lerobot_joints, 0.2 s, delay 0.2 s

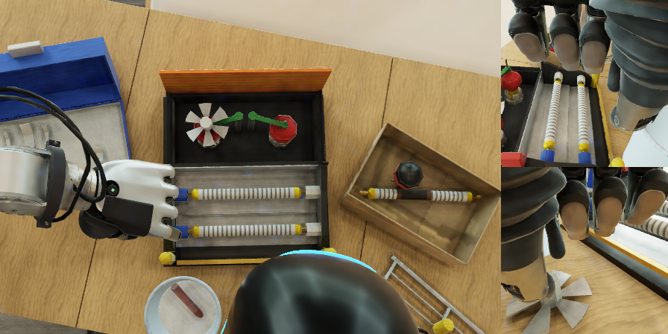R joints -2 -56 8 -33 -68 -36 16, 96 -28 57, -13 17 -98, -43 -90 -9, 26, tips -11 -86 136, -12 -124 138, 0 -89 87, 13 -92 84, 29 -94 79. L joints -50 83 -36 -10 26 -50 3, 167 122 198, -26 -6 -97, 19 -98 1, 23, tips -7 86 142, -9 121 144, 3 86 87, 16 91 87, 32 92 84. Camera 149 27 879, 16 0 -99, 18 -98 3
{"right_j1.pos": -1.5, "right_j2.pos": -55.7, "right_j3.pos": 8.3, "right_j4.pos": -32.6, "right_j5.pos": -68.3, "right_j6.pos": -36.3, "right_j7.pos": 15.9, "right_grip.pos": 30, "right_thumb_x.pos": -11.3, "right_thumb_y.pos": -85.9, "right_thumb_z.pos": 136.0, "right_index_x.pos": -11.9, "right_index_y.pos": -124.4, "right_index_z.pos": 137.6, "right_middle_x.pos": -0.1, "right_middle_y.pos": -88.7, "right_middle_z.pos": 86.9, "right_ring_x.pos": 13.2, "right_ring_y.pos": -91.7, "right_ring_z.pos": 84.0, "right_little_x.pos": 29.4, "right_little_y.pos": -94.1, "right_little_z.pos": 78.9, "left_j1.pos": -50.3, "left_j2.pos": 83.2, "left_j3.pos": -36.4, "left_j4.pos": -10.4, "left_j5.pos": 25.9, "left_j6.pos": -50.4, "left_j7.pos": 3.2, "left_grip.pos": 26, "left_thumb_x.pos": -7.4, "left_thumb_y.pos": 86.2, "left_thumb_z.pos": 141.9, "left_index_x.pos": -8.6, "left_index_y.pos": 120.9, "left_index_z.pos": 144.4, "left_middle_x.pos": 3.3, "left_middle_y.pos": 85.7, "left_middle_z.pos": 87.4, "left_ring_x.pos": 16.4, "left_ring_y.pos": 91.0, "left_ring_z.pos": 87.2, "left_little_x.pos": 32.0, "left_little_y.pos": 91.9, "left_little_z.pos": 84.0}

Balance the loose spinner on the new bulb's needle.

{"right_j1.pos": -2.3, "right_j2.pos": -55.0, "right_j3.pos": 10.6, "right_j4.pos": -28.1, "right_j5.pos": -70.4, "right_j6.pos": -38.4, "right_j7.pos": 12.3, "right_grip.pos": 28, "right_thumb_x.pos": -11.4, "right_thumb_y.pos": -85.9, "right_thumb_z.pos": 136.0, "right_index_x.pos": -11.9, "right_index_y.pos": -124.5, "right_index_z.pos": 137.6, "right_middle_x.pos": -0.1, "right_middle_y.pos": -88.7, "right_middle_z.pos": 86.7, "right_ring_x.pos": 13.2, "right_ring_y.pos": -91.7, "right_ring_z.pos": 84.0, "right_little_x.pos": 29.4, "right_little_y.pos": -94.1, "right_little_z.pos": 78.9, "left_j1.pos": -50.3, "left_j2.pos": 83.2, "left_j3.pos": -36.4, "left_j4.pos": -10.4, "left_j5.pos": 25.9, "left_j6.pos": -50.4, "left_j7.pos": 3.2, "left_grip.pos": 23, "left_thumb_x.pos": -7.2, "left_thumb_y.pos": 86.6, "left_thumb_z.pos": 141.8, "left_index_x.pos": -8.7, "left_index_y.pos": 121.6, "left_index_z.pos": 144.5, "left_middle_x.pos": 3.3, "left_middle_y.pos": 85.7, "left_middle_z.pos": 87.4, "left_ring_x.pos": 16.4, "left_ring_y.pos": 91.0, "left_ring_z.pos": 87.2, "left_little_x.pos": 32.0, "left_little_y.pos": 91.9, "left_little_z.pos": 84.0}
